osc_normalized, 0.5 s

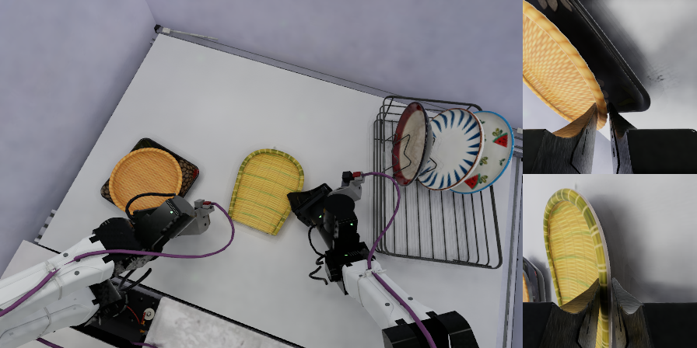R 372 -14 34, 66 53 -53, -6 -66 -75, 10. L 211 302 52, 47 31 -83, -72 -41 -56, 11. Camera 155 -5 774, 31 11 -94, 33 -94 0

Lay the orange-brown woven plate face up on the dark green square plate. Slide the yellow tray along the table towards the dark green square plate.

[0.002, -0.005, -0.007, -0.006, -0.010, -0.007, 1.00, 0.003, 0.002, -0.001, 0.000, 0.000, 0.000, 1.00]
